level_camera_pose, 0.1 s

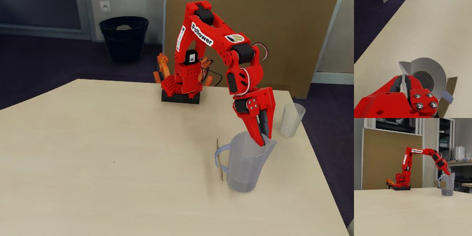R 156 379 409, 28 81 -52, -88 0 -47, 3. Camera 483, 2 63 78, 100 -3 0
R539595352528581448412500453003

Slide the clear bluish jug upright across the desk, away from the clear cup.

R539593352528581448412500453000
